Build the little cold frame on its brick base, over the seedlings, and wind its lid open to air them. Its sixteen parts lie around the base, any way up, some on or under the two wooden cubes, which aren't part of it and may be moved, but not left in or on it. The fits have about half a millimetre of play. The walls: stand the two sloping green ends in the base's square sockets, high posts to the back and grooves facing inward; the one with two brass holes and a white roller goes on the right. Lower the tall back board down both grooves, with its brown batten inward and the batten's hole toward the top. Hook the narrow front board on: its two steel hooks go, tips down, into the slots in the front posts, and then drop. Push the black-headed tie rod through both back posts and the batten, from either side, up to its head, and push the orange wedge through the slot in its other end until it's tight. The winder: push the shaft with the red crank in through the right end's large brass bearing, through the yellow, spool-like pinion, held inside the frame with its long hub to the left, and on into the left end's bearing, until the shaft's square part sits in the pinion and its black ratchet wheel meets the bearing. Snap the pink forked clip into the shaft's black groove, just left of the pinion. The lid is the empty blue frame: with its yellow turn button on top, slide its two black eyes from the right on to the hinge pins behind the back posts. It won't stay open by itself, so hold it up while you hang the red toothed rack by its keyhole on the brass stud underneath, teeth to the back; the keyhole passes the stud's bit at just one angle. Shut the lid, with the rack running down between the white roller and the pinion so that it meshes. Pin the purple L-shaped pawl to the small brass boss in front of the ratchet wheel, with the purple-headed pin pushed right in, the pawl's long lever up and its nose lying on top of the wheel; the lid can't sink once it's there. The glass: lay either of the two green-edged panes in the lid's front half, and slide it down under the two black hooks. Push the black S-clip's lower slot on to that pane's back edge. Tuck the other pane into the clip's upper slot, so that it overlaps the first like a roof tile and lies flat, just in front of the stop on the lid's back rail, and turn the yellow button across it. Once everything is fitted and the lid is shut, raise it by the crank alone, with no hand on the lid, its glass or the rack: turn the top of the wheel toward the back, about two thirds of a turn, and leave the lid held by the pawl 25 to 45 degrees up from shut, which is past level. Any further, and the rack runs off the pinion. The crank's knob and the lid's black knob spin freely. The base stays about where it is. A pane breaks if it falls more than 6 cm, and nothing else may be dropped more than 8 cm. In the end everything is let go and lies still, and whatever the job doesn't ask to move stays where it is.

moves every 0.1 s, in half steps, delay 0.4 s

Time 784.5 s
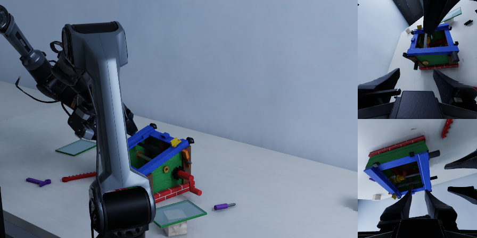C517 R472605568546578542454480587033 L465610596584545469446556437075

R555490439533586568500 L421508472438420499500
R551488440535586568500 L407552478431422511500
R547484444537586566500 L399594481433432523500
R545482446537586564500 L397620481434440531500
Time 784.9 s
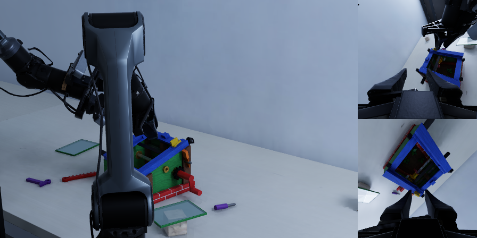C517 R486602558531587537507459591033 L463591587595529495480551417051

R540478450539588564500 L405636479444450539500
R540476452541588562500 L411644476450458546500
R540476454543588562500 L427636476462468546500
R542474454543588560500 L437630477468476545500
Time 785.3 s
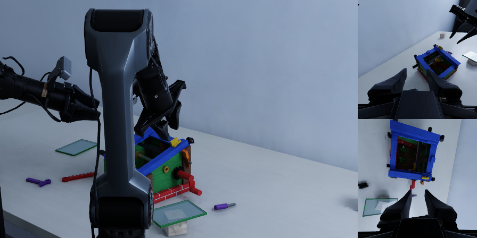C517 R496599548519588543561455565033 L448600583589539523516519403051

R538476460541578554500 L455600482478486535500
R536478464538570548500 L467574484487492527500
R527484475528554535500 L479544489491496518500
R521488483521540527500 L486524491496498510500
